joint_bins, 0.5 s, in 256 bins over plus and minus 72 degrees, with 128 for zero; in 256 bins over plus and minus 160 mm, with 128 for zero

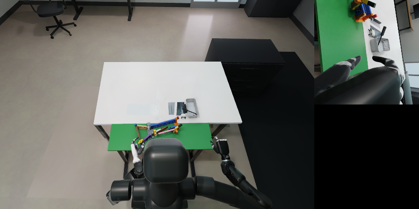R joints 26 -72 11 -30 -13 11 -44, 314 -377 172, 76 39 -52, 61 -14 78, 23, tips 2 91 166, 2 134 185, -10 96 122, -27 101 119, -48 106 117. L joints 0 20 -45 -35 -17 25 72, 357 135 106, 80 -59 0, 59 80 0, 51, tips -5 92 166, -4 159 173, 7 110 114, 24 113 115, 42 111 114. Camera -88 40 1249, 56 -3 -83, -4 -100 1

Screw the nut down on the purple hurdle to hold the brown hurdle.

128 128 128 128 128 128 128 71 128 128 128 128 128 128 128 128 128 128 128 128 128 128 128 130 126 132 129 131 128 123 153 128 128 128 128 128 128 128 128 128 128 128 128 128 128 128
